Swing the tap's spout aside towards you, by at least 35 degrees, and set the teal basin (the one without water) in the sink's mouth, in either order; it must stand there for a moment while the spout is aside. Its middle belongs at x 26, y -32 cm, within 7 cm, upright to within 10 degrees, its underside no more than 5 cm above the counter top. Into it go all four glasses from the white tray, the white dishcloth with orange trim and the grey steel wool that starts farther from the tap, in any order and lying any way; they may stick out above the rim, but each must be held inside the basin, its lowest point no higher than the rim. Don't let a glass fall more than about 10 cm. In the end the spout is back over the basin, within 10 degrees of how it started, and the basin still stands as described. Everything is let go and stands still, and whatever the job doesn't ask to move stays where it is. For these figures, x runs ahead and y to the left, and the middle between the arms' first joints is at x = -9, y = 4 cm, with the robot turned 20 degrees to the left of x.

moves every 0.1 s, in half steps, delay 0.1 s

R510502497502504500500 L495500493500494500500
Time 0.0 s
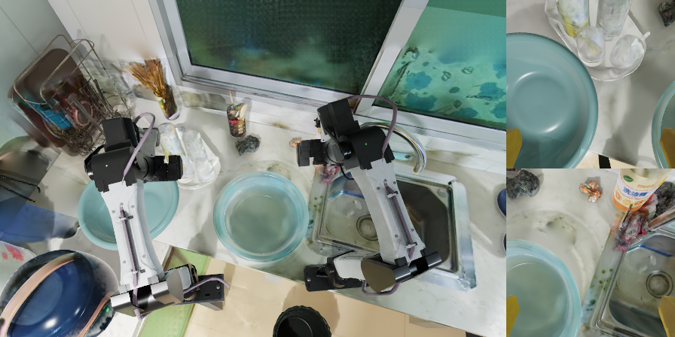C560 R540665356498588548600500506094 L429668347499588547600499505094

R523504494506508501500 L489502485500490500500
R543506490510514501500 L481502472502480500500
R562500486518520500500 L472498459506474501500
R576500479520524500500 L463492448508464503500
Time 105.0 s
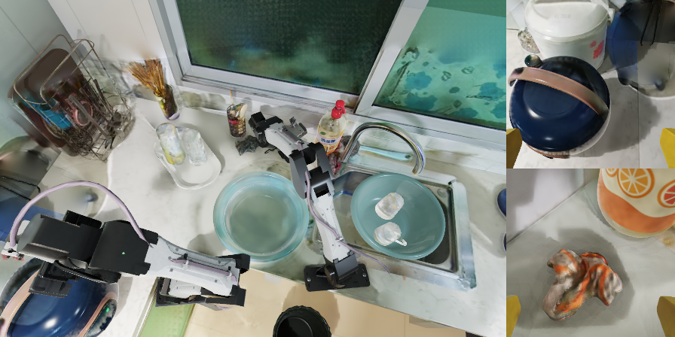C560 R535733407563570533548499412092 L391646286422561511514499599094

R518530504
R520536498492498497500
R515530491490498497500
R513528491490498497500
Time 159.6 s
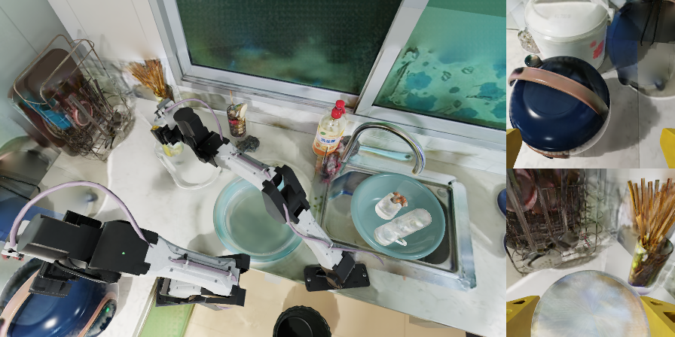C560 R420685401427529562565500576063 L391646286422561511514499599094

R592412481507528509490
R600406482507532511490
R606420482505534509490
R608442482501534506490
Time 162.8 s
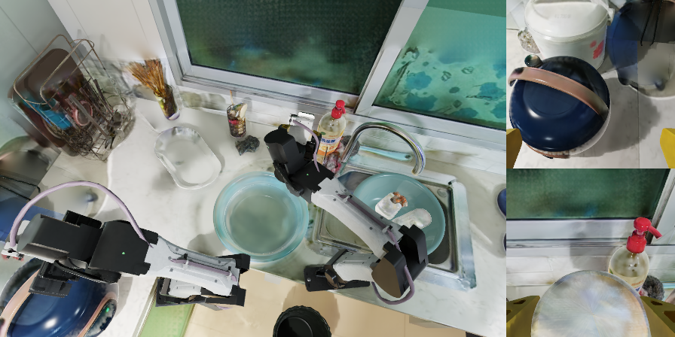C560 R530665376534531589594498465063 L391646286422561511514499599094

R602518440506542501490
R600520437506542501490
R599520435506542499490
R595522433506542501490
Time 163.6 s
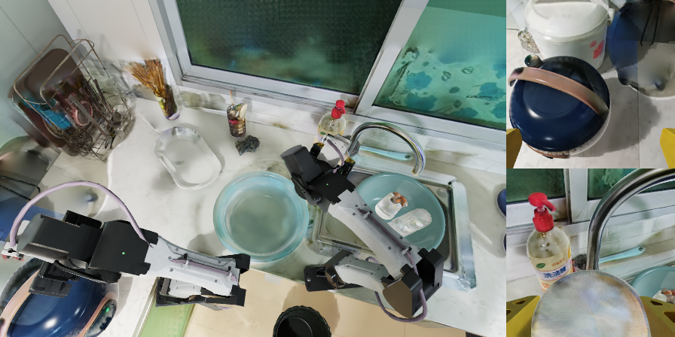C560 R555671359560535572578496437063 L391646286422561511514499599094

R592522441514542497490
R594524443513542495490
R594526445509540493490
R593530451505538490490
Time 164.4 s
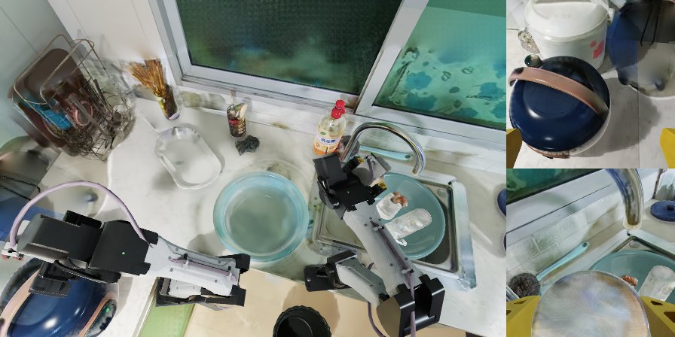C560 R581679347581534548548508413063 L391646286422561511514499599094

R585552470481528488490
R579562469477526490490
R575568471477526492490
R569574474476524494490
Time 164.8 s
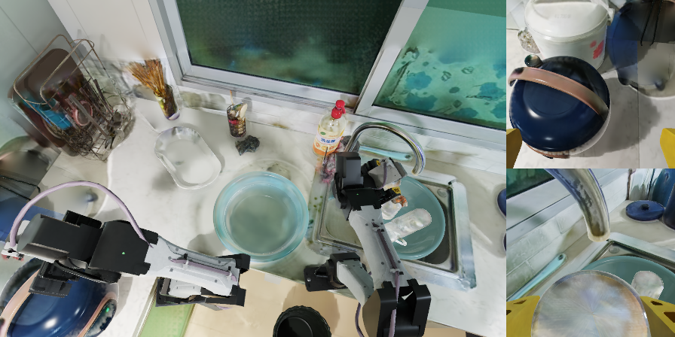C560 R595685346588532535533510406063 L391646286422561511514499599094

R559584475476520496490
R549590475478516496490
R535598475478510498490
R525602474478508498490
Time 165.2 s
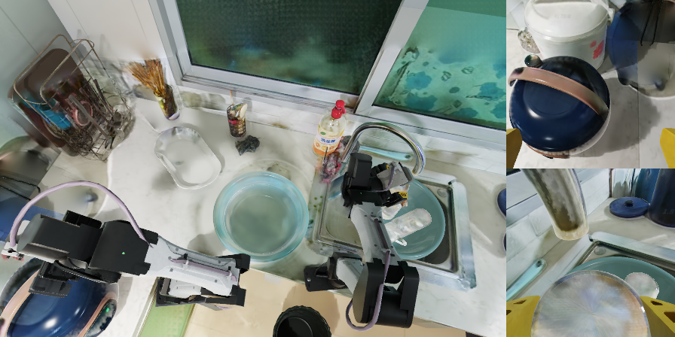C560 R604694346592532525524508403063 L391646286422561511514499599094

R516604475478506498490
R512602475480504498490
R511598471480504498490
R509590467480504498490
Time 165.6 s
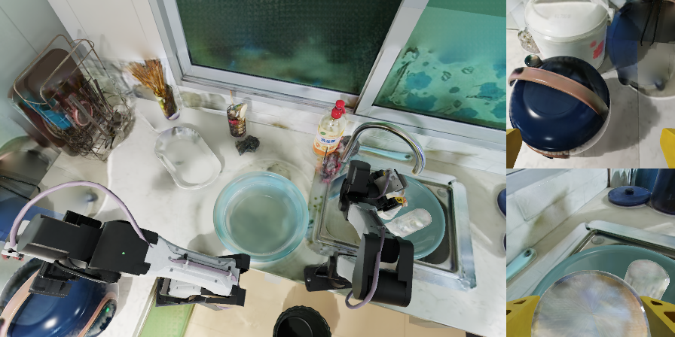C560 R607708347592532524523507403063 L391646286422561511514499599094

R507574467482504500490
R505564464482504500490
R505554466486506499490
R505552466486506499490
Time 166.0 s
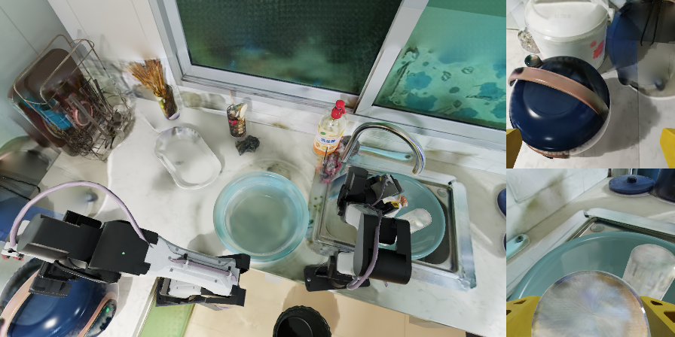C560 R608717348592532524524505403063 L391646286422561511514499599094

R506546462484506498490
R506536460484506498490
R506534460486506497490
R504534462486508497490
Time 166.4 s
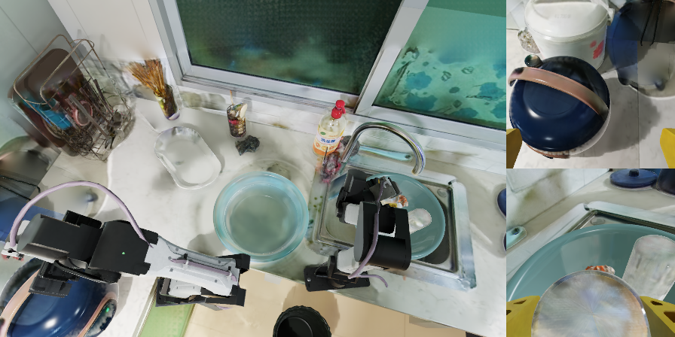C560 R608721348591533524524505403063 L391646286422561511514499599094

R504538460484508498490
R504536460486508499490
R504528460488508497490
R502524460488506499490
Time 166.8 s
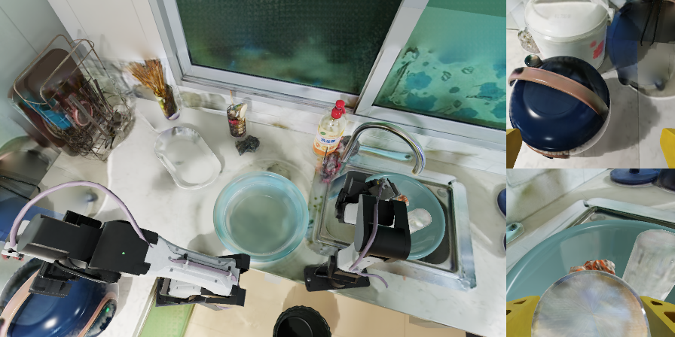C560 R609724348591533524524504403063 L391646286422561511514499599094

R502520460486506499490
R502518460488506499490
R502516462488506499490
R502516462488506499490
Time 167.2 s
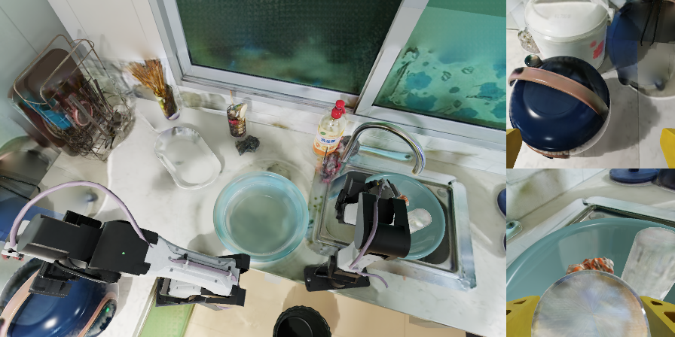C560 R609725347591533523524503403062 L391646286422561511514499599094

R501510472490506497490
R502504482494504497490
R502504484496504498490
R501504490
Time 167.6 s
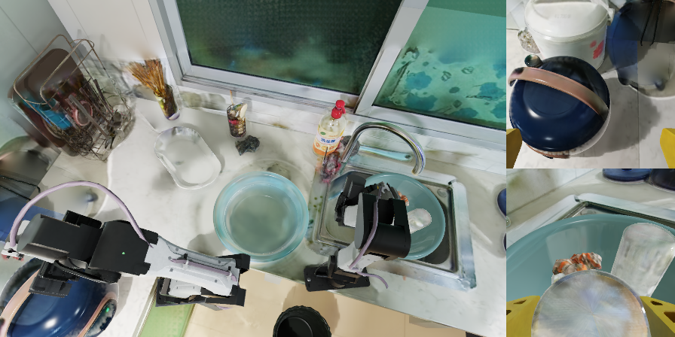C560 R609726344592533521522501402063 L391646286422561511514499599094

R501502492
R500502496
hold
hold
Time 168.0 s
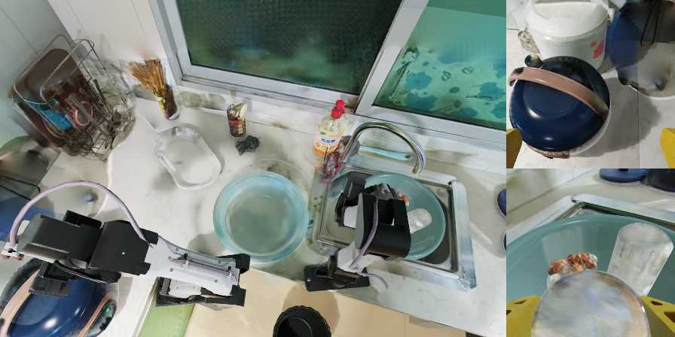C560 R609726343592533520521500402063 L391646286422561511514499599094

hold
R500502500498500500523
R500502500498500500523
R500502500498500500519
R498502504
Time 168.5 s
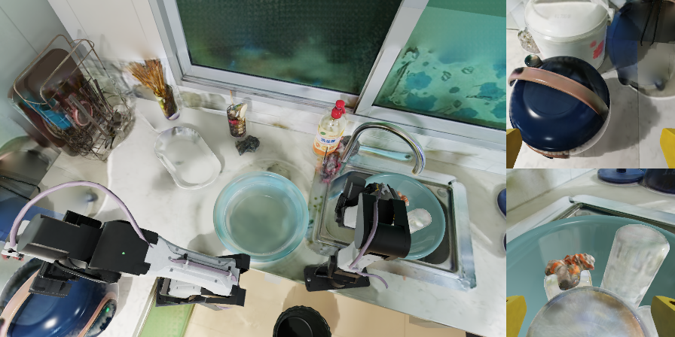C560 R609726343593532519520499402084 L391646286422561511514499599094

R498504504
R498502504
R490494503
R482486500
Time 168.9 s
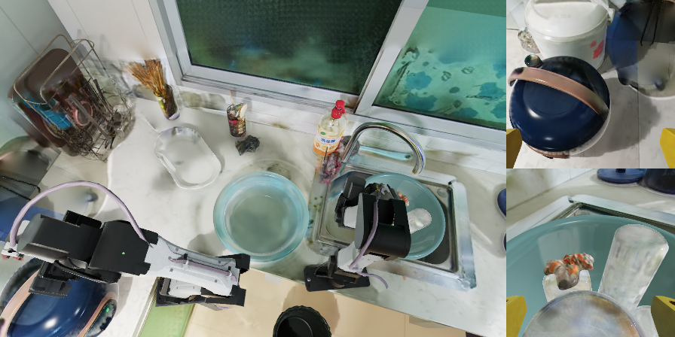C560 R609726342593533518520497402084 L391646286422561511514499599094

R470464501508500501500
R459444506514500499500
R450428513522498500500
R446418521528496501500
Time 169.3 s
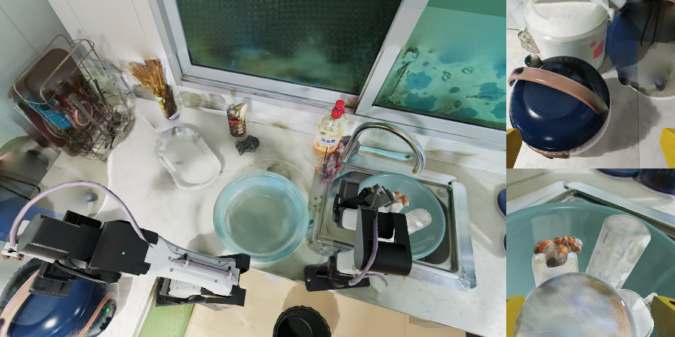C560 R604725338591537516523486404084 L391646286422561511514499599094

R441424530529486507500
R436434538529476515500
R434446542522468520500
R429456545516462526500
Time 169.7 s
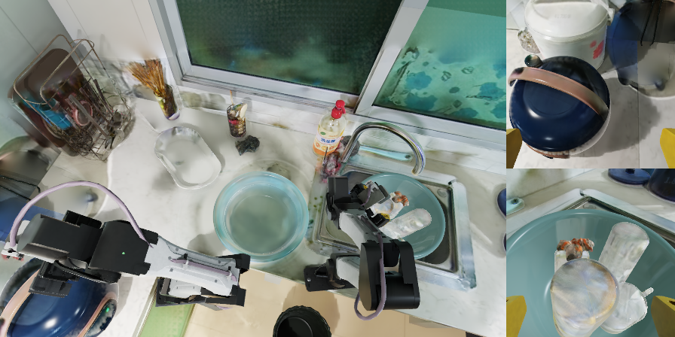C560 R595716339588539526532489406084 L391646286422561511514499599094

R427464551509456527500
R423466553505452527500
R420468555500448522500
R418470556496446520500
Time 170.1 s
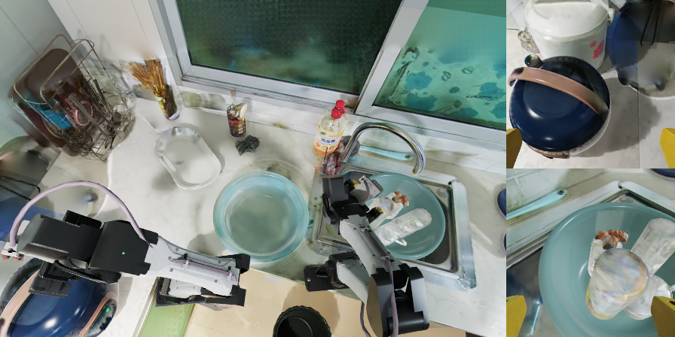C560 R585712344576548544552495415084 L391646286422561511514499599094

R416470558494446518500
R414470558494444516500
R414470558495442514500
R412468558497440512500
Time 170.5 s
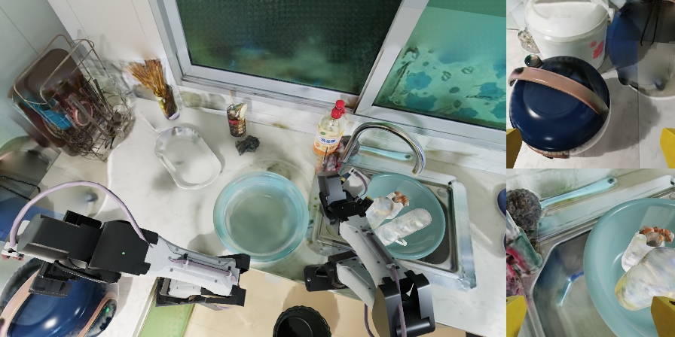C560 R575710351560556558571496430084 L391646286422561511514499599094

R410464560497440510500
R408464559497438510500
R406464559497438510500
R404468557495438508500
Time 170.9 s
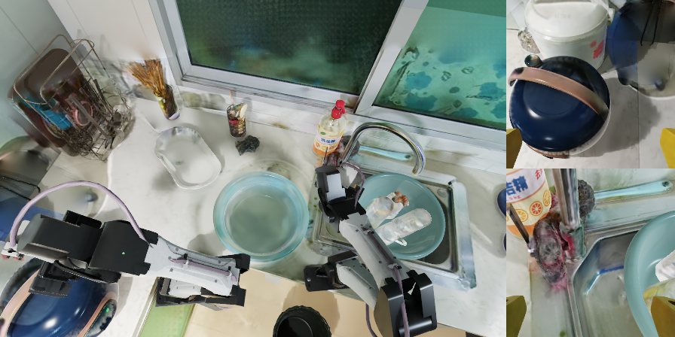C560 R564708358541560569587497451084 L391646286422561511514499599094

R402466557495436508500
R402464555495436508500
R400462555495436508500
R400462555495436508500
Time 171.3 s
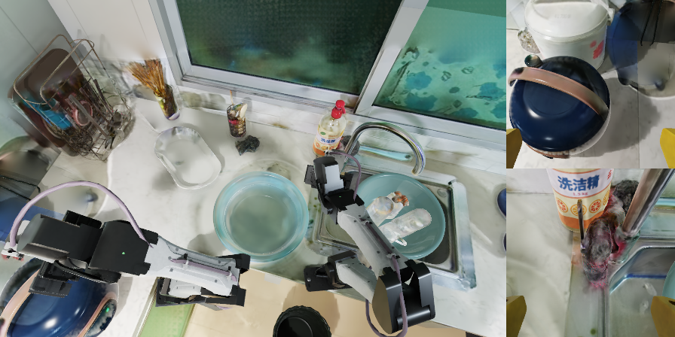C560 R553706365520565573597497477084 L391646286422561511514499599094

R402466555497436508500
R404468553497436508500
R409474551497436506500
R411474552497436506500
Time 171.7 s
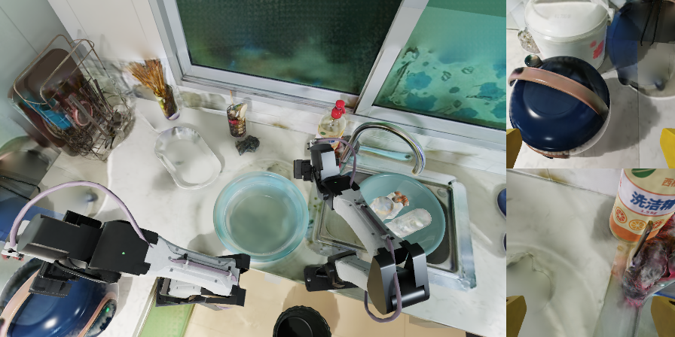C560 R541705373498570571600498505084 L391646286422561511514499599094

R416480554497436506500
R418484554497436506500
R421492553497436506500
R423496551498436504500
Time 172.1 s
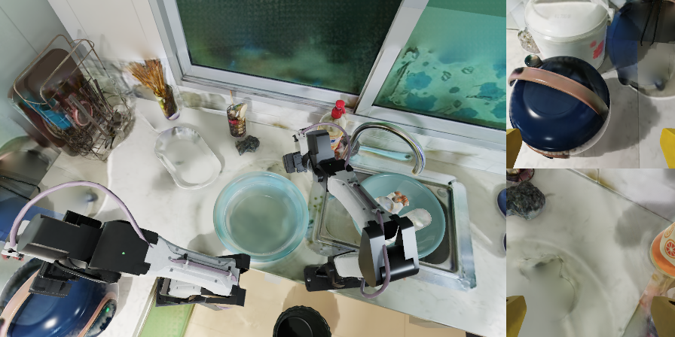C560 R531706381480574564595499532084 L391646286422561511514499599094

R427500551500436504500
R429502553500436504500
R433506554500438504500
R433510554502438504500
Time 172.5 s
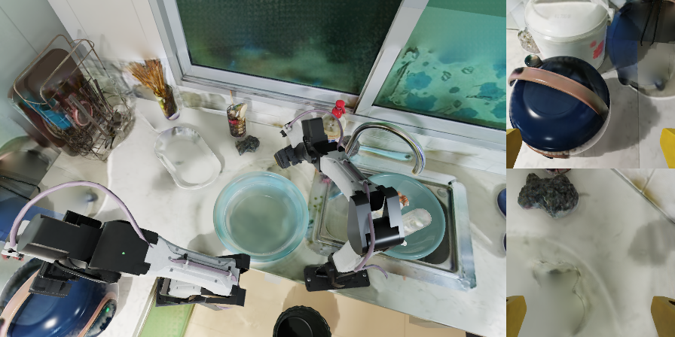C560 R523711389465578551583500557084 L391646286422561511514499599094

R435510554504438504500
R437510552504438504500
R441508551503442506500
R445506549505446507500
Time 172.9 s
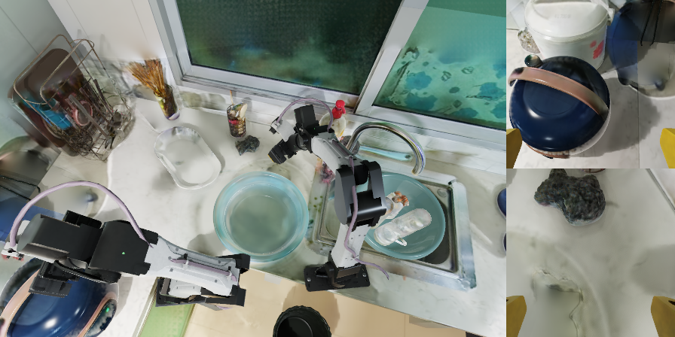C560 R515717397455582536564502577084 L391646286422561511514499599094

R449504545507450507500
R452500542507456507500
R459494530507466509500
R463492527507470509500
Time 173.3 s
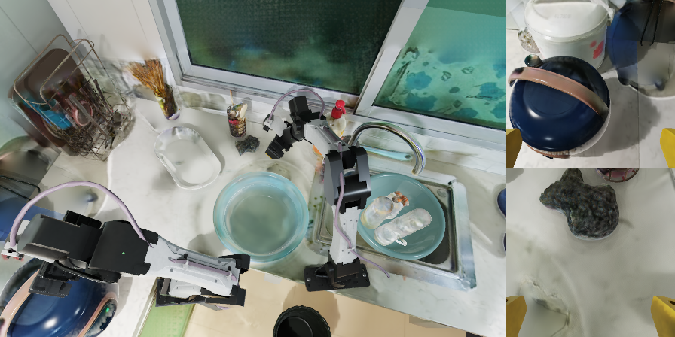C560 R510722403450583524547502588084 L391646286422561511514499599094

R464492521505472509500
R464494521505476511500
R466496517503478510500
R469494511501482510500
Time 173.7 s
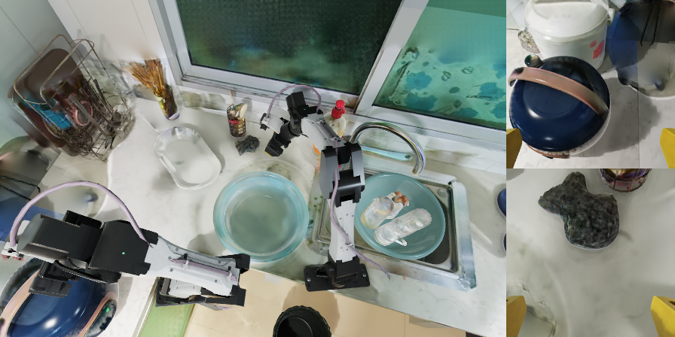C560 R509723406448583520538502593084 L391646286422561511514499599094

R469492513503484510500
R468494515503484510500
R468496515501482510500
R471496511501484510500
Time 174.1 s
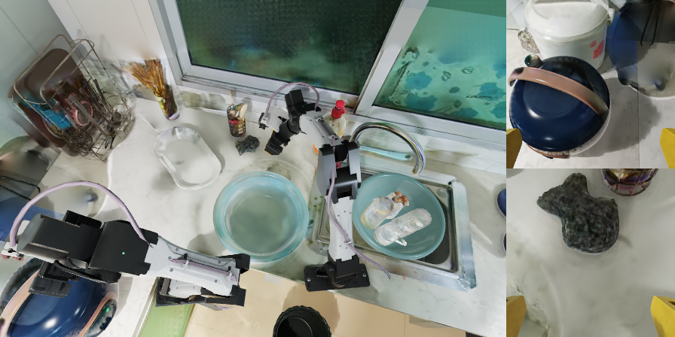C560 R508724408448584517533502594084 L391646286422561511514499599094

R473492507503488510500
R474488503503492510500
R476486504503492510500
R476486504501494510500
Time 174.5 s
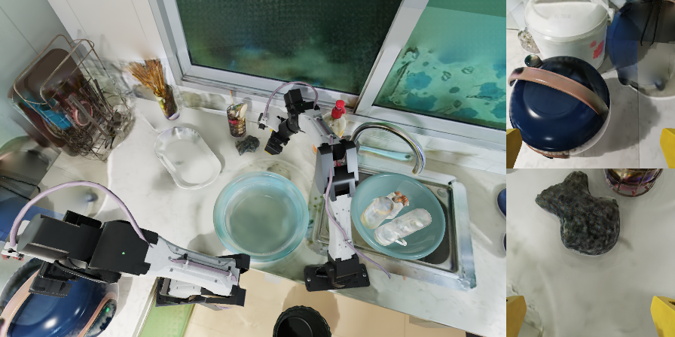C560 R507725409448584515530502595084 L391646286422561511514499599094

R476486504501494510500
R478490500501494510500
R482498496499496506500
R486502497
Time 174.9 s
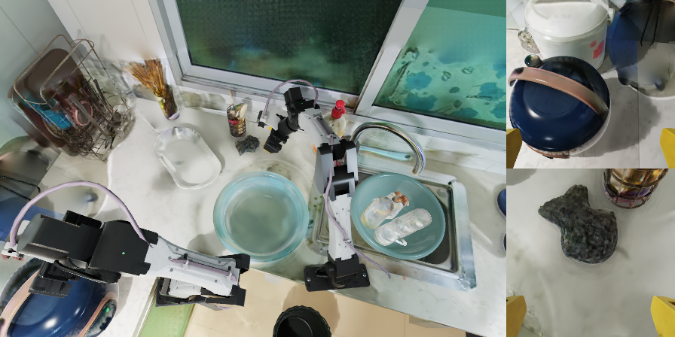C560 R505723410445582515528502596084 L391646286422561511514499599094

R492504499
hold
hold
R502496504
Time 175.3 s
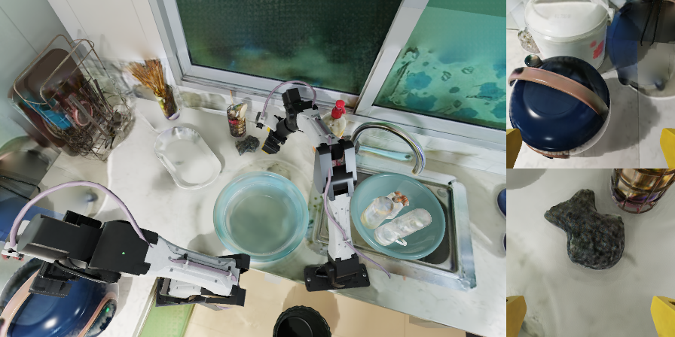C560 R504723409443581513527503596084 L391646286422561511514499599094

R502496504
hold
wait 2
R496508504500498502500
R489516507502496504500
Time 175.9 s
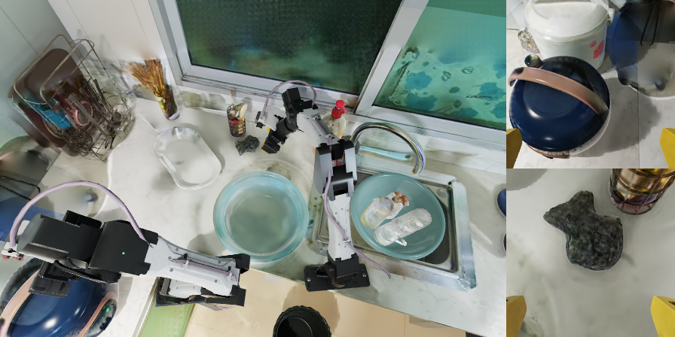C560 R504723409443581514527502596084 L391646286422561511514499599094

R477530512501492506500
R467542511499488506500
R457550508499486506500
R453550506499486506500
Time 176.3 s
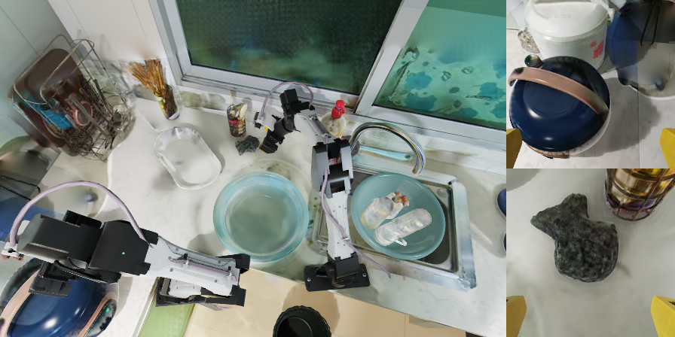C560 R501728412441580513524502597084 L391646286422561511514499599094

R464534501499490506500
R470526501500494504500
R476520502
R476520502
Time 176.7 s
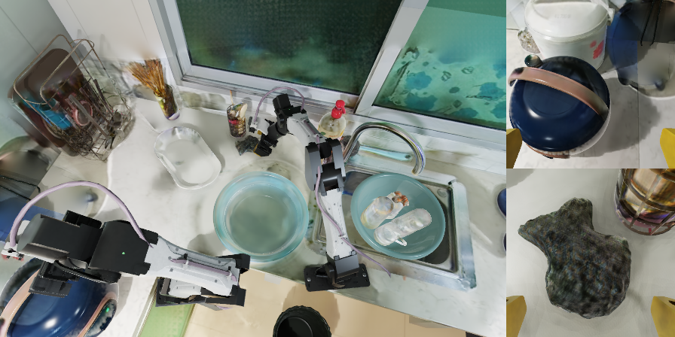C560 R495734413439579511520502598084 L391646286422561511514499599094

R478522498
R486516497
R488514499
R490514501
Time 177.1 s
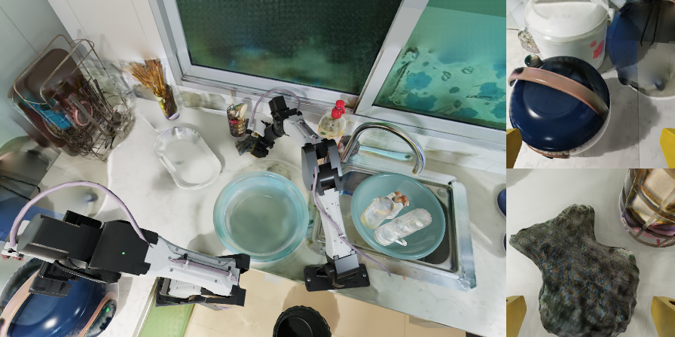C560 R492737413439578510518501598084 L391646286422561511514499599094

R488516501
R486518499
R486518499
R490514497
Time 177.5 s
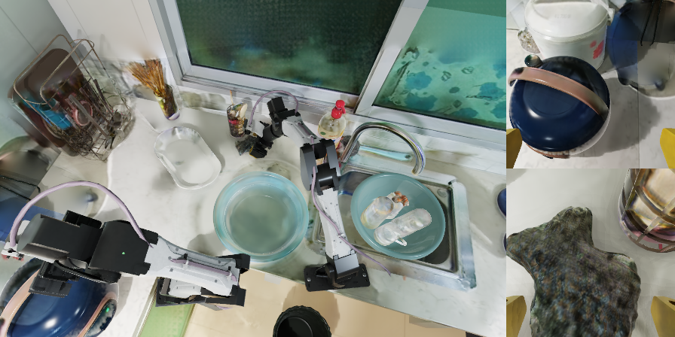C560 R491739414438578511518501598084 L391646286422561511514499599094

R494508497
R496506498
R498506498
R498506498
R498506496
R498506496
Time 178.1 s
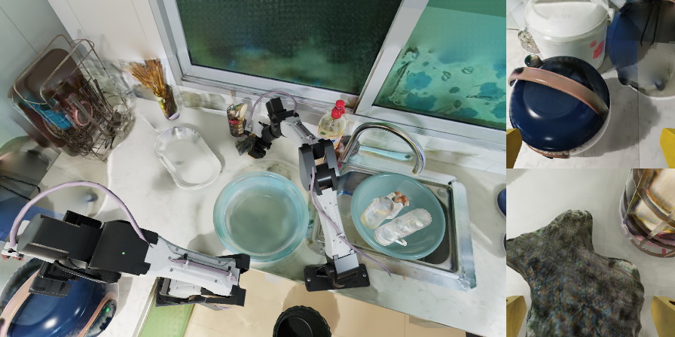C560 R490740414438578511519501598084 L391646286422561511514499599094

R500504498
R500504498
R502504498
hold
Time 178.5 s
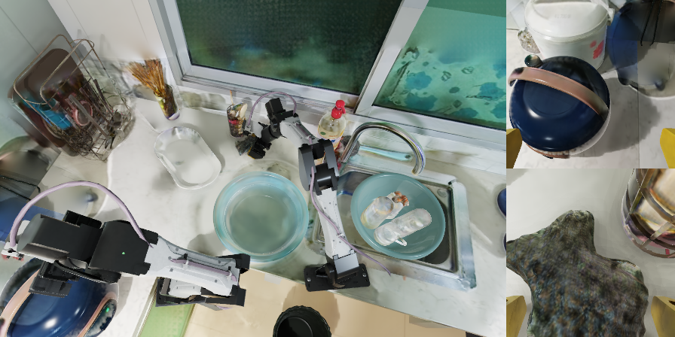C560 R490740414438578510519502598084 L391646286422561511514499599094

hold
R502502500500498500460
R502502498500498500460
R502500500500498500460
R502500498500500500460
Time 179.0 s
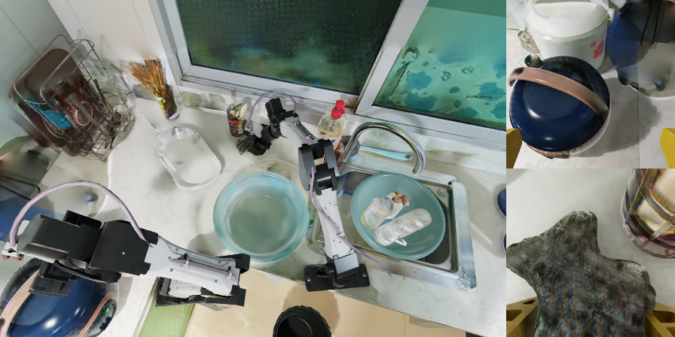C560 R490740414438578510519502598052 L391646286422561511514499599094

R500500498500500500460
R500500498500500500460
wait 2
R505490494
R507480491
R514458481
R521436472
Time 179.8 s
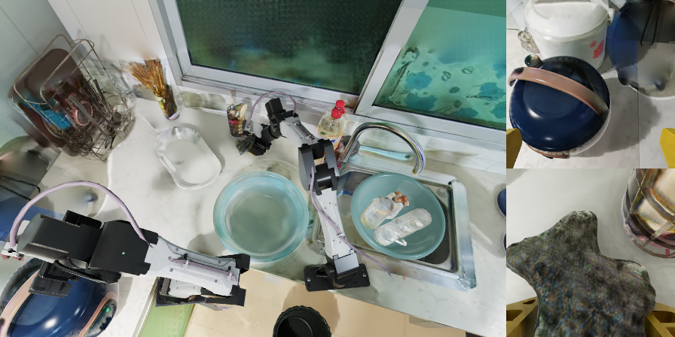C560 R490740413438578510519503598051 L391646286422561511514499599094

R528408464
R529380469508500503490
R527368474512498503490
R528372481514500505490
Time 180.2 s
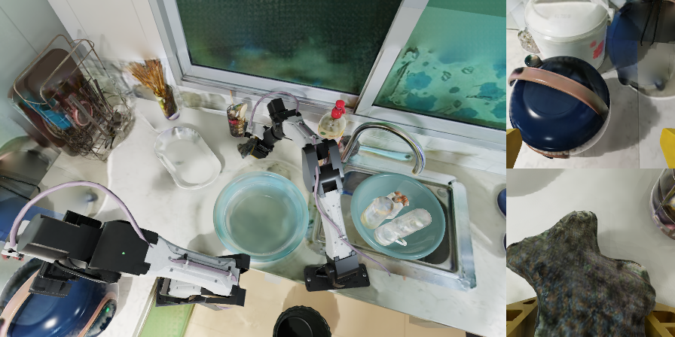C560 R492733406440580505518507598051 L391646286422561511514499599094

R523408492512500505490
R518442496508502503490
R514464499
R512468499
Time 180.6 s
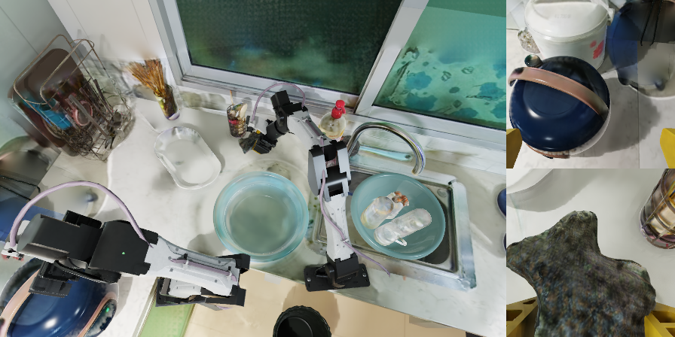C560 R494723405439579508518504598051 L391646286422561511514499599094

R512468499
R512468499
R510468501506500503490
R506472503506500503490
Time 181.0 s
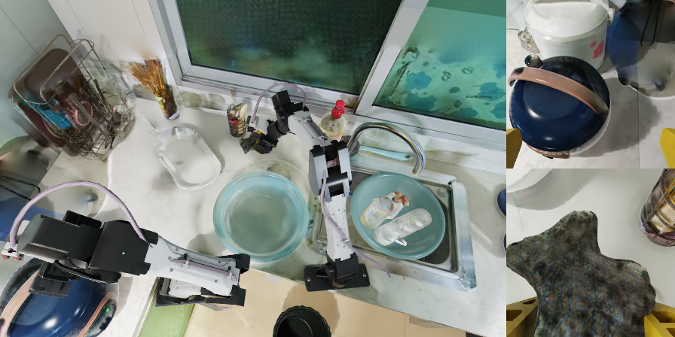C560 R495722404439579508518504598051 L391646286422561511514499599094

R500482502
R498494500
hold
hold
